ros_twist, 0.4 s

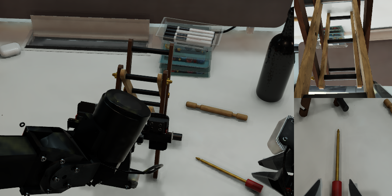R 379 -236 65, 39 73 -56, 88 -47 -1, 31. L 396 15 175, 88 -10 -47, 11 99 -1, 80. Camera -28 -56 625, 72 7 -69, 10 -100 0

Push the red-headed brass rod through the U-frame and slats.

right_twist: {linear: {x: -0.001, y: 0.001, z: -0.101}, angular: {x: 0.00, y: -0.03, z: -0.03}}
right_gripper: {position: 0.032}
left_twist: {linear: {x: 0.000, y: 0.000, z: 0.000}, angular: {x: 0.00, y: 0.00, z: 0.00}}
left_gripper: {position: 0.038}
